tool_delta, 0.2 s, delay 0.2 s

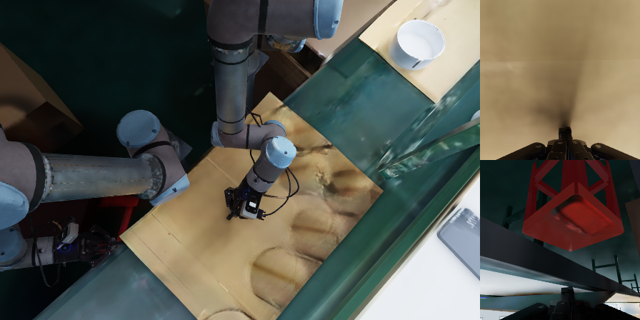R -374 917 -8, 89 44 11, -12 0 99, 0. L -28 918 74, -45 74 -50, 73 -1 -68, 0. Camera 938, 0 96 27, 100 0 0

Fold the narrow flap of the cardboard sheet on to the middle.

R488509526500500500500 L502499501501501500501
